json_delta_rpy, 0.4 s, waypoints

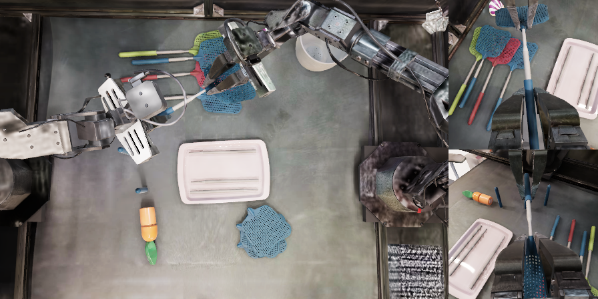R 186 -4 195, -44 74 -50, 86 51 -1, 8. L 135 85 184, 30 -58 -76, -89 -47 0, 11. Camera 0 -9 854, 10 -4 -99, 1 -100 4

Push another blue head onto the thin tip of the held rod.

{"right": {"position": {"x": -0.6, "y": 2.8, "z": 2.0}, "rotation": {"roll": -7.4, "pitch": -5.6, "yaw": 4.6}, "grip": 0.00}, "left": {"position": {"x": 0.0, "y": 0.1, "z": -0.1}, "rotation": {"roll": 0.0, "pitch": 0.0, "yaw": -0.1}, "grip": 0.00}}
